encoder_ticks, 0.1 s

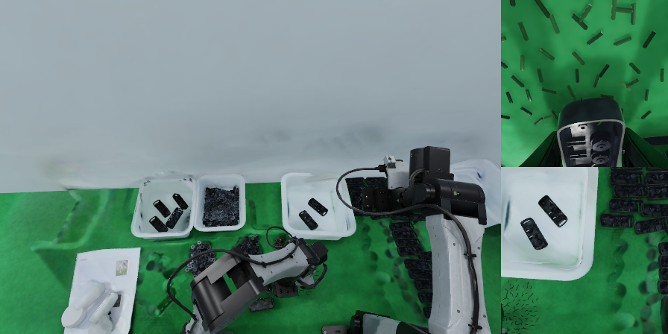R joints -13 76 99 -84 -6 -10, 274 -273 306, 49 1 -87, -1 -100 -1, 98. L joints -61 108 69 -62 -5 25, 151 -8 19, -1 22 -98, -100 -7 0, 39. Camera -55 77 884, 62 -2 -78, -4 -100 -1
1903,2915,3169,1097,1977,1930,98,1352,3276,2828,1343,1987,2328,39

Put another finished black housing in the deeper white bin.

1903,2915,3169,1097,1977,1930,98,1352,3276,2828,1343,1987,2328,0
